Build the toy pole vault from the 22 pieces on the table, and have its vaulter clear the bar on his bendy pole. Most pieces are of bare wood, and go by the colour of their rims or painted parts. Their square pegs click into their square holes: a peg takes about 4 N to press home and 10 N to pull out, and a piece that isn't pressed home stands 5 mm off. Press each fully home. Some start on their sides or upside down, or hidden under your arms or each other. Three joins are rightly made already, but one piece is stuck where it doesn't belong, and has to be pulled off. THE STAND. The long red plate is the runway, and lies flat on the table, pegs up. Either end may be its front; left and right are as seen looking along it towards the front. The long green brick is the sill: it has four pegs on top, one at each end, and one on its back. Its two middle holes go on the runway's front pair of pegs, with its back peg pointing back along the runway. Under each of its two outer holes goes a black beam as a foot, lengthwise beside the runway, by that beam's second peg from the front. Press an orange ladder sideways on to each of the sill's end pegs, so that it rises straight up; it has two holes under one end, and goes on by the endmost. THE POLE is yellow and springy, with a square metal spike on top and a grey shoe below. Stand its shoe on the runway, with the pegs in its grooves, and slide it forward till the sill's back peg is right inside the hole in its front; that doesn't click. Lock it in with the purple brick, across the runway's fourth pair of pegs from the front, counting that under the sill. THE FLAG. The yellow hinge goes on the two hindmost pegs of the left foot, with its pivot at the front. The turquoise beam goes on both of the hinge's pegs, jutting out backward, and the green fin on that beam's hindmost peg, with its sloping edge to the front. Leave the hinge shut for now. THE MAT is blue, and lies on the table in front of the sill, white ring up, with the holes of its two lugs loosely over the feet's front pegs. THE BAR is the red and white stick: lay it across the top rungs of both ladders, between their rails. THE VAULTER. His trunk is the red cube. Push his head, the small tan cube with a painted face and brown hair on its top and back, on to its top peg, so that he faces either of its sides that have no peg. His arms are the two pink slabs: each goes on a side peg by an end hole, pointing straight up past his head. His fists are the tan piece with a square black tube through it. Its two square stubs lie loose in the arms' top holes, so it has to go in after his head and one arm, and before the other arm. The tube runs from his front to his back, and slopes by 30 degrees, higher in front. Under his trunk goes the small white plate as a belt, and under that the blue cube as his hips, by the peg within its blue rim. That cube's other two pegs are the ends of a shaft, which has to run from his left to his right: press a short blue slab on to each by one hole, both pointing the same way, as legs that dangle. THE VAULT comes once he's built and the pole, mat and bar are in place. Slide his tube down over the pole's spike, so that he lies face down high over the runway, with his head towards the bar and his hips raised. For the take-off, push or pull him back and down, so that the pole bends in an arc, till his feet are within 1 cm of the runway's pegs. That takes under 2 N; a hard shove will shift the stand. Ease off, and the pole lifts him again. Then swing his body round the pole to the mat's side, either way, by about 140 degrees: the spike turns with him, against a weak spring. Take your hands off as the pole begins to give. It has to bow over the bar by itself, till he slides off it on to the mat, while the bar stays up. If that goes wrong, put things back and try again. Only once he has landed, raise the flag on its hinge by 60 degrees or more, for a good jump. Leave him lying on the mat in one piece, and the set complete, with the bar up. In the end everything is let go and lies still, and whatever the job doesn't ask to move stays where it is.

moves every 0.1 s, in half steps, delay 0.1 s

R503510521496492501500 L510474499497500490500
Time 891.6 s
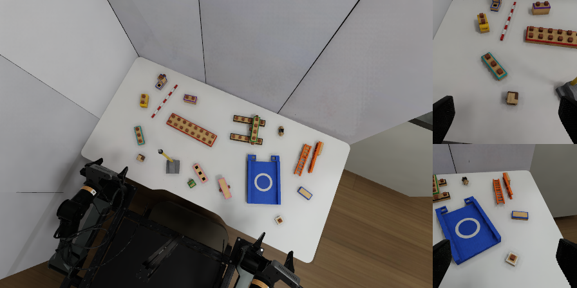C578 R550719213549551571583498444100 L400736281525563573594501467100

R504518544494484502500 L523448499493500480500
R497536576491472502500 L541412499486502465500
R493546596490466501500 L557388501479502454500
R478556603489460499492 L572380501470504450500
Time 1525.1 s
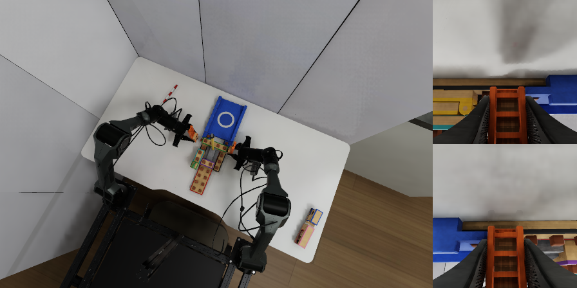C578 R516779306434570525463498407031 L475777320565571474538499592031

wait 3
L503504500
L508506501
L513508500
L514510501
L517512501
L520514501
L518512506
L515508508
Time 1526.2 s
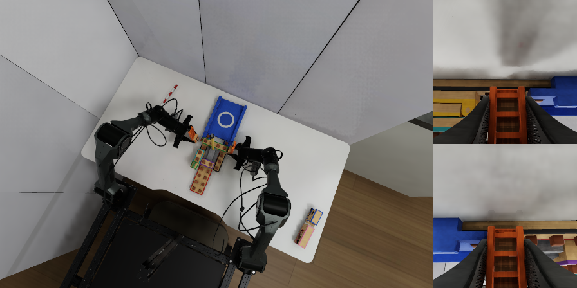C578 R516779306434570525463498407031 L476778319565571472539500592031

L512506511
L512506511
L512506511
L511506509
L511506509
L511506509
L511506509
L511506509
L511506509
L509506508
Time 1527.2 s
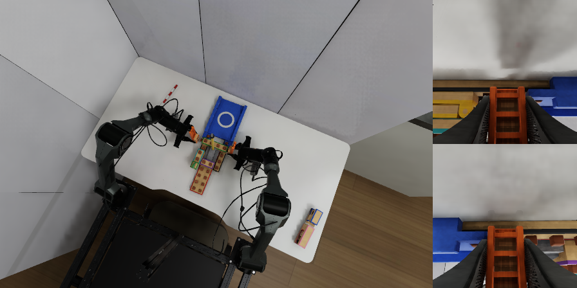C578 R516779306434570525463498407031 L477779320565571473539500592031

L505504503
hold
hold
hold
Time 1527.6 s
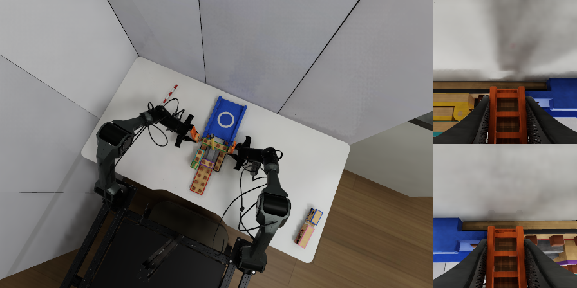C578 R516779306434570525463498407031 L478779320565571473538499592031

L506502500498502501490
L508504501
L510504499
L509506495
L505506496
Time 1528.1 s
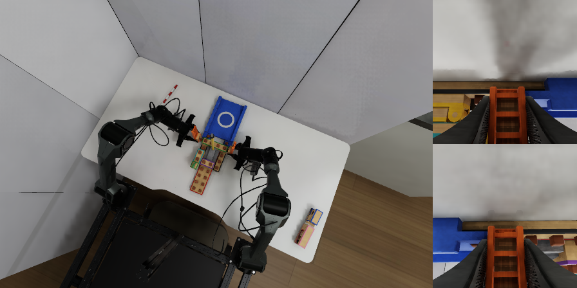C578 R516779306434570525463498407031 L479780321565571473539499592031

L502504499
hold
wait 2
L500500500501500502490
L500502497
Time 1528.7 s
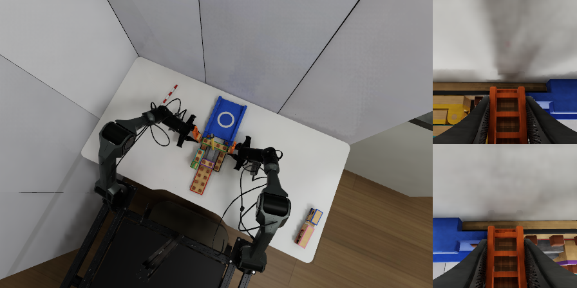C578 R516779306434570525463498407031 L480780320565571473539500592031

L505502496
L506502495
L510502494
L512502492
L512502492
L512502492
L512502492
L512502492
L512502492
L512502492
L512502492
L512502492
L500500500
L490500503
L490500503
L483492502
L476484500
L473482499
L473482497
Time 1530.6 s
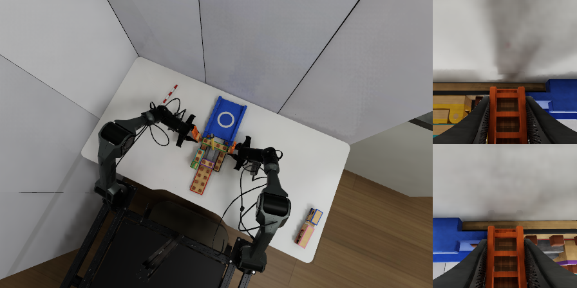C578 R516779306434570525463498407031 L478780321565572473539499592031

L476486494
L482490492
L487492490
L489492491
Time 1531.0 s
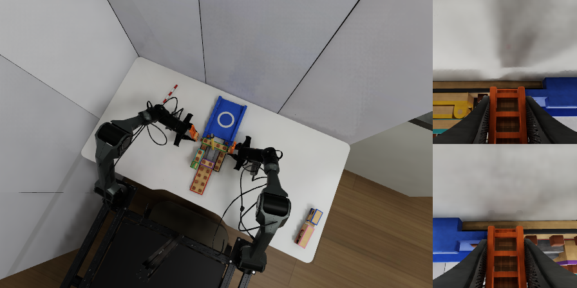C578 R516779306434570525463498407031 L476778321564572474538499592031

L491492489
L492494491
L492494491
L491494492
L492494491
L492494491
L492494491
L492494491
L491494492
L492494494
L495496497
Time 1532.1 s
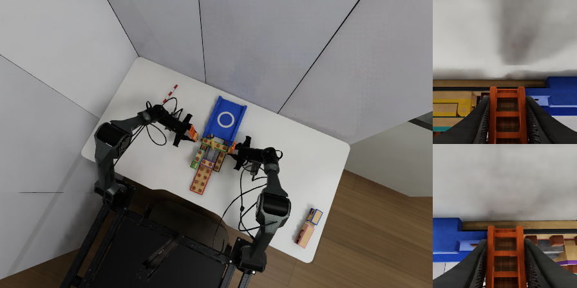C578 R516779306434570525463498407031 L476778321564572473539500592031

L497498497
L497498497
L497498497
L497498497
L497498497
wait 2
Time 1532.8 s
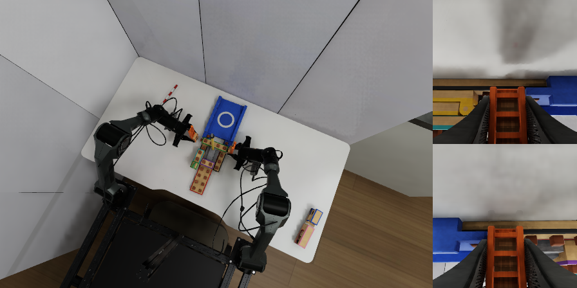C578 R516779306434570525463498407031 L475778320564572473539500592031

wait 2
L503502500
L507506499
L513508500
L514510501502500499490
L517512501
L520514501
L517512504
L514510507
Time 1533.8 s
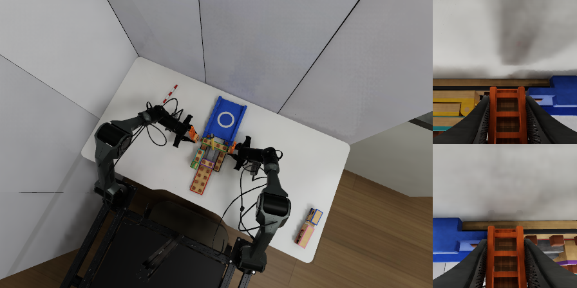C578 R516779306434570525463498407031 L476778319565571472540500592031

L512508508
L512506511
L511506509
L511506509
L512506508
L511506509
L511506509
L511506509
L511506509
L511506509
L509504508
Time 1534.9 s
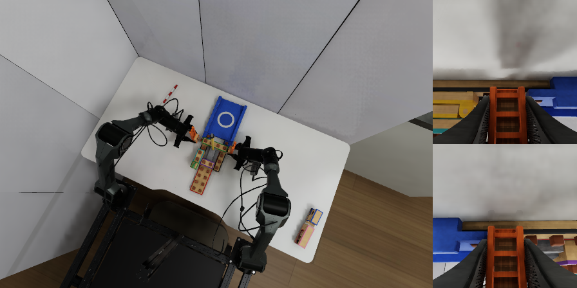C578 R516779306434570525463498407031 L477779319565571472539500592031

L507504505
L504502502
hold
hold
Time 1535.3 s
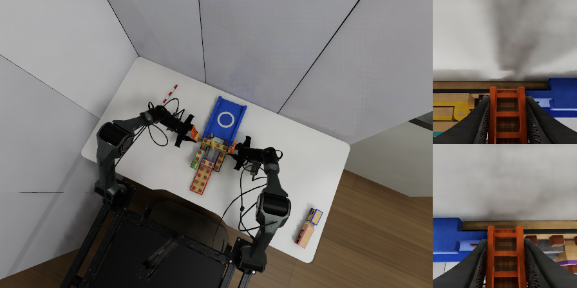C578 R516779306434570525463498407031 L478779320565571473539499592031

hold
L504502502
L507504499
L510506499
L511506501
L508504501
L504502502
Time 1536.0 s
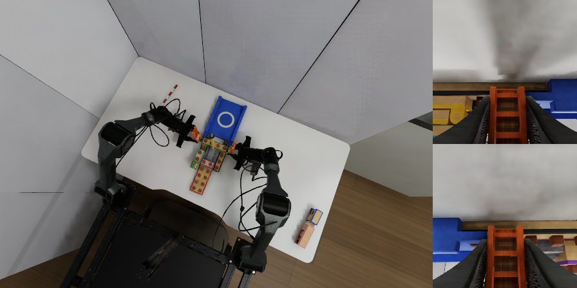C578 R516779306434570525463498407031 L479780320565571473539499592031

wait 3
L500500500
L502500499
L506502498
L507500496
L509500495
L513500494
L513500494
L512502492
L510500494
L512502492
L512502492
L512500492
L510500494
L510502494
L500500500
L491500505
L488500505
L483492502
L477484498497498500490
L473482497
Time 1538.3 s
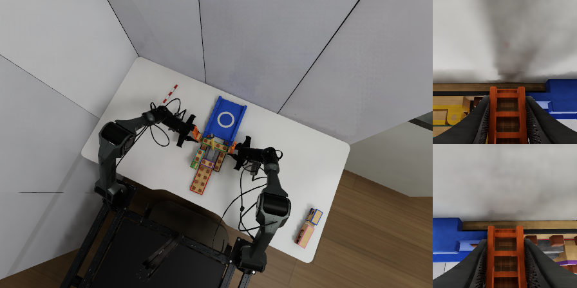C578 R516779306434570525463498407031 L479780321565571474538499592031

L474482494
L477486491
L481490490
L485492489
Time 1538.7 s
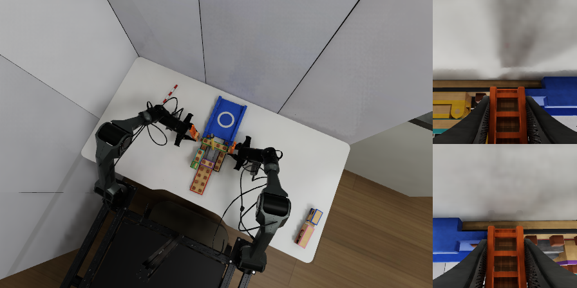C578 R516779306434570525463498407031 L477778322566571475537499593031

L488492489
L489492491
L489494491
L489494491
L489494491
L489494491
L489494491
L492496494
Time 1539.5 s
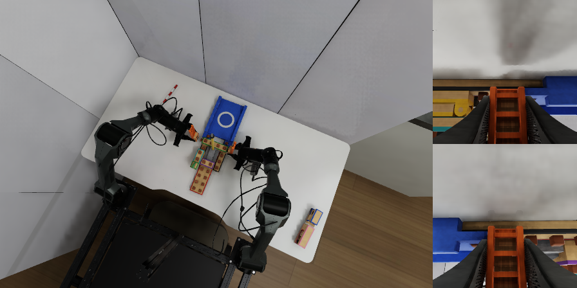C578 R516779306434570525463498407031 L476778321565571474538499593031

L496498495
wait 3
L503502497
L507504496500502500490
L511506498
L513508500
L517510498
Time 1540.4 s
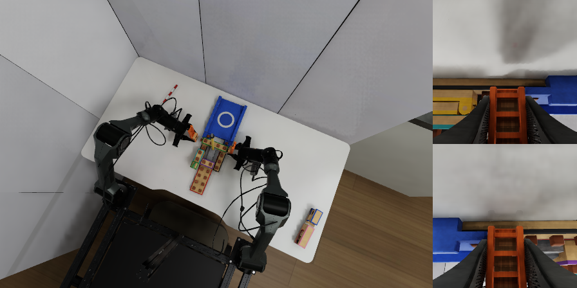C578 R516779306434570525463498407031 L475777320565571473538500592031

L520512499
L517510501
L512508505
L511506509
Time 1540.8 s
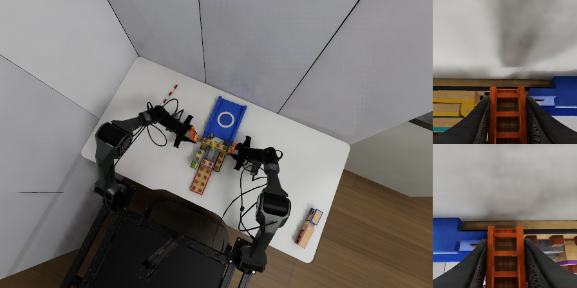C578 R516779306434570525463498407031 L477778319565571472540500592031

L511506509
L511506509
L511506509
L511506509
L508504506
L504504505
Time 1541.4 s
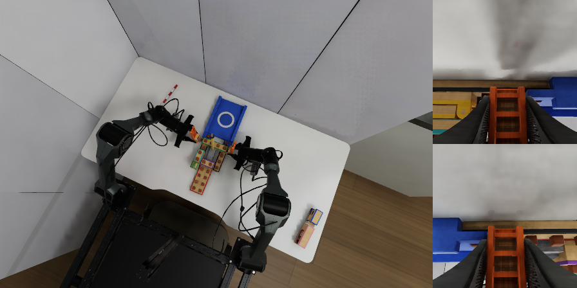C578 R516779306434570525463498407031 L477779320565571472539500592031

hold
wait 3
L504502502503500500490
L507504499503500503490
L510506499
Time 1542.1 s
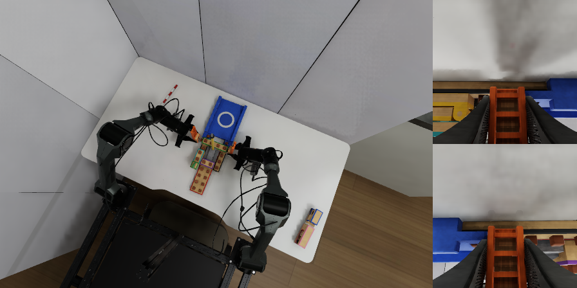C578 R516779306434570525463498407031 L478779320565571473539499592031

L510506499
L506506500
hold
hold
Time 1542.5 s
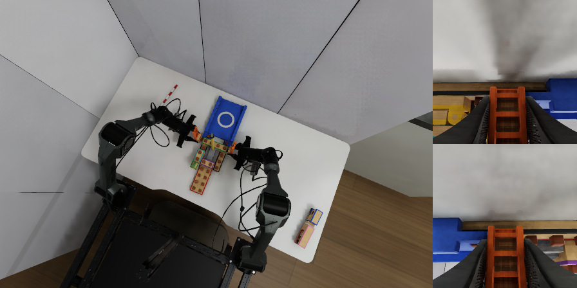C578 R516779306434570525463498407031 L480780320564572474539499592031

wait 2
L500502497
L500502497499500498490
L505502496
L506502495
L509502492
L512502492
L512502492
L512502492
L512502492
L512502492
L512502492
L512502492
L512502492
L512502492
L505500496
L497500500
L494500500
L494500500
L495500497
L496500495
L498500494
L499500493
L502502493
L503500492
L506500492
L508500491
L511500488
L511500488
L509500489
L509500489
L509500489
L509500489
L509500489
L509500489
L509500489
L514500488
L515500487
L517500486
L519500492
L519500492
L521500490
L521500490
L521500490
L521500490
L521500490
L521500490
L522500489
L522498489
L522500489
L522500489
L522500489
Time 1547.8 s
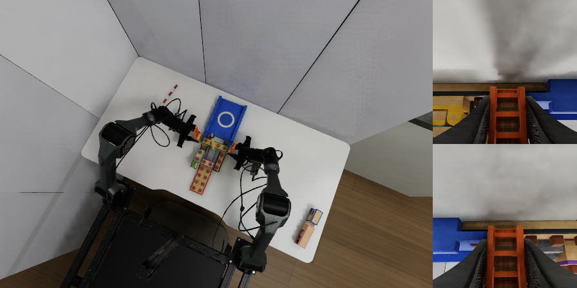C578 R516779307434570525462498407031 L480780320564572474539499592031

L524500488
L521500487
L519502494
L516502494
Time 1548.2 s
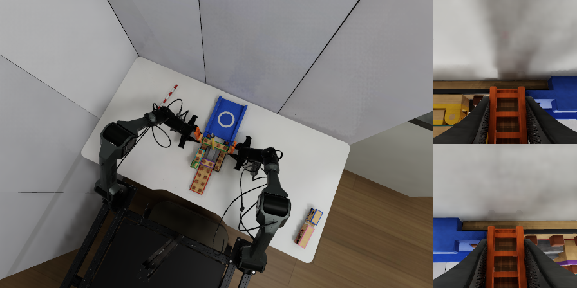C578 R516779307434571525462498407031 L482780320564572474539499592031

L520502493
L522502492
L519500492
L515498490
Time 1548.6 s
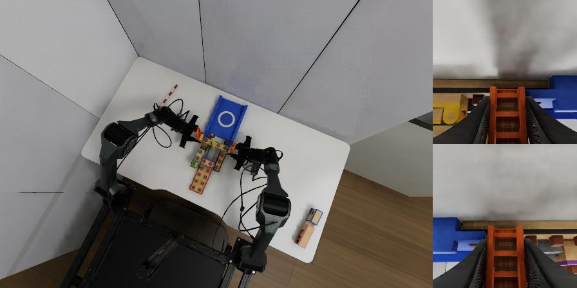C578 R516779307434571525462498407031 L483780320565572474539499592031

L516498488
L519498489
L521498487
L521498487
L522498486
L522498486
L522498486
L522498486
L524498485
L525498486
L524498485
L524498485
L525498483
L525498483
L525498483
L525498483
L525496483
L525496483
L525496483
L527496482
R496500498 L527496482
R496500498 L527498482
R496500498 L527498482
R496500498 L527494482
R496500498 L527494482
R496500498 L527496482
R496500498 L527496482
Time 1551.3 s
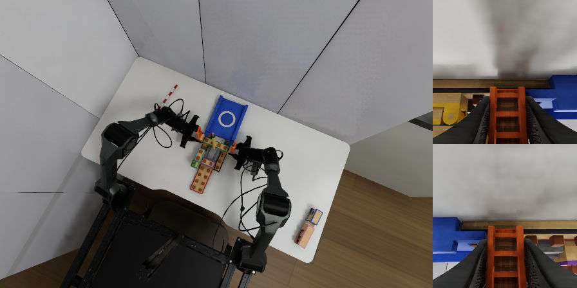C578 R517779307434571526462498408031 L483780320564572474538499592031

R495500497 L528496481
R495500497 L528494481
R495500497 L528496481
R493500498 L526496481
R493500498 L526496481
R492500497 L526494481
R492500497 L526494481
R492500497 L527496479
R492500497 L527496479
R492500497 L527496479
R492500497 L527496479
R492500497 L527496479
R492500497 L527496479
R492500497 L527494479
R492500497 L527496479
R492500497 L527496479
R492500497 L500500500500500500490
R492500497
R492500497
R492500497
R492500497
R492500497
R492500497
R492500497
R492500497
R492500497
R492500497
R492500497
R487496498500498503490 L508496491499502498490
R480492499500496506490 L514492483497504497490
R472488498499494508490 L519488476496506495490
R462486496499492508490 L525486468492508494490
R461484497499492508490 L525484468492508494490
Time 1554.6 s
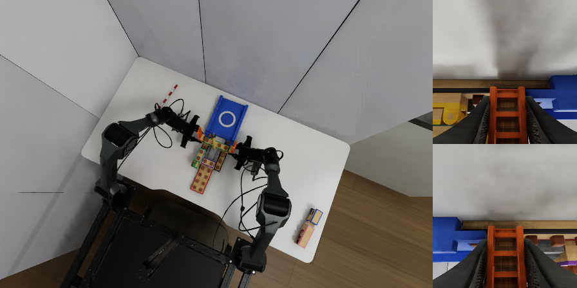C578 R517779307434571526462498408031 L484780320564572475538498592031

R462484496499492508490 L524484466492508494490
R464484494499492508490 L524484466493508492490
R462484496499492508490 L522484468495508494490
R472488495501494507490 L518488474496506495490
R479490497500494506490 L514490480496506495490
R485492497498496504490 L510492484497504497490
R489494496 L508494488
R493496498500498503490 L505496493499502498490
R499498498 L502498496
R504500499500498500490 L498500501500500500490
R504500499
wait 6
